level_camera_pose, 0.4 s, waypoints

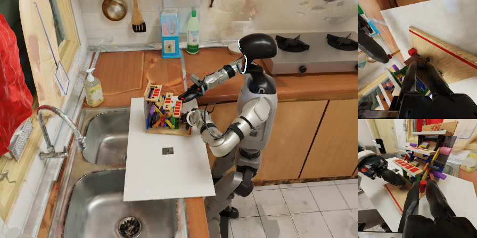R 20 828 1133, -77 17 -61, -62 1 79, 13. L 23 870 1046, -38 64 67, -8 70 -71, 15. Camera 919, 0 64 77, 100 0 0
R505707533423517439438501579013 L506717512462564567492570429015

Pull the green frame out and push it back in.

R505707533423517439438501578000 L509717511462564567492570429000
